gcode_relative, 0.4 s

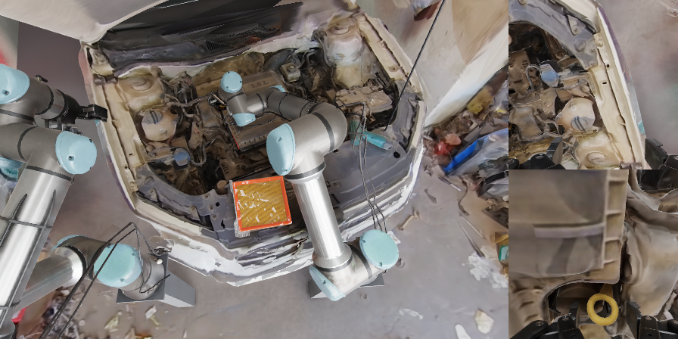R 737 93 96, 50 20 -84, -36 93 1, 54. L 380 456 416, 47 2 -88, -4 100 0, 87. Camera -192 -3 1046, 51 -3 -86, -6 -100 0

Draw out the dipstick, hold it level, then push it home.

T1 G91 G1 X-0.5 Y-0.3 Z-0.4 A0.0 B0.0 C0.0 S54.7
